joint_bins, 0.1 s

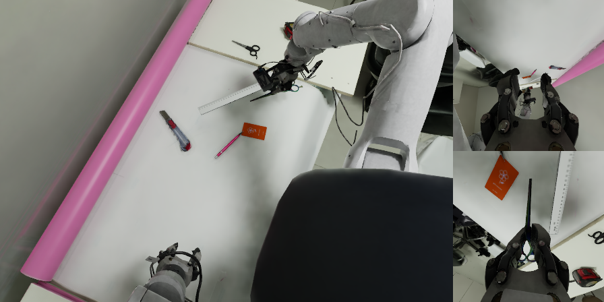R joints -95 43 43 -94 -23 -41 -15, 278 -562 96, 23 23 -94, 74 -67 2, 10. L joints 152 44 -158 -125 -171 13 43, 323 34 164, 12 -46 -88, 99 -4 16, 40. Camera 211 23 917, 15 -35 -92, -92 -39 0

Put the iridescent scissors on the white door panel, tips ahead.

129 127 121 132 132 127 126 0 128 128 128 128 128 128 128 85
